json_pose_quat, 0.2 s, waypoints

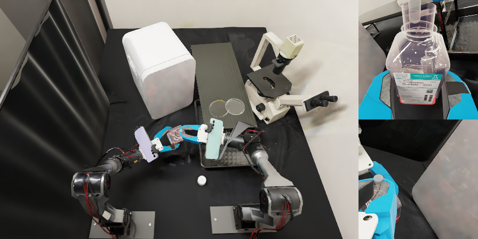R 334 -13 216, 41 86 -29, 87 -29 39, 10. L 365 25 105, 52 -78 -34, -84 -42 -35, 79. Camera -93 9 1052, 51 -1 -86, -4 -100 -1
{"right": {"position": [0.334, -0.013, 0.216], "rotation": [0.204, -0.576, -0.562, -0.558], "gripper": 0.010}, "left": {"position": [0.365, 0.025, 0.105], "rotation": [0.172, 0.636, -0.513, 0.551], "gripper": 0.079}}

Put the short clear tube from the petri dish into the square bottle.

{"right": {"position": [0.331, -0.010, 0.210], "rotation": [0.217, -0.584, -0.555, -0.551], "gripper": 0.005}, "left": {"gripper": 0.039}}
